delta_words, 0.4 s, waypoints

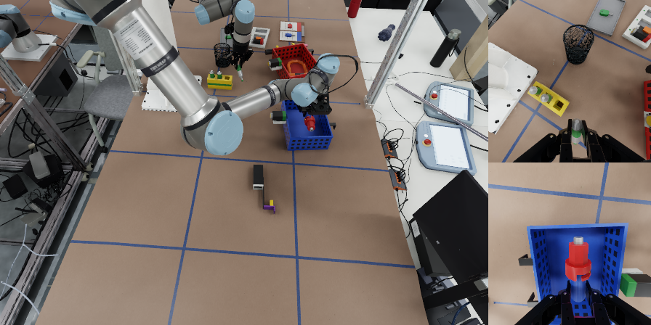R 288 900 896, -1 98 21, -100 0 -4, 30. L -19 877 1194, -9 98 19, 90 0 43, 22. Camera 1014, 1 82 58, 100 -1 0

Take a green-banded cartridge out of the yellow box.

R up 1 near 1 tipaway 0 close 30 L right 42 down 64 near 1 tipnear 33 tipright 16 close 22
